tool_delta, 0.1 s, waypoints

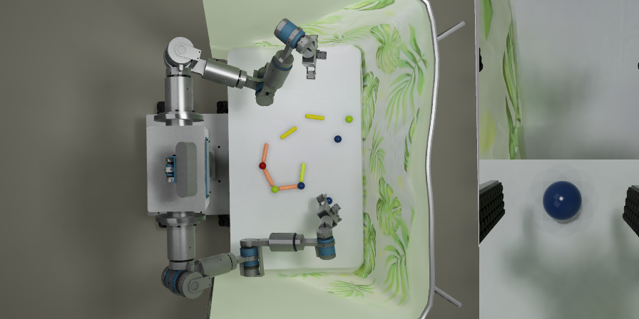R 442 1922 -189, 27 94 21, 61 0 -80, 74. L 323 1666 374, 28 96 8, -5 10 -99, 92. Camera 1991, 2 100 0, 100 -2 0

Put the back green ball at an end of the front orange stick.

R502502498500501500501 L544495532505500515500
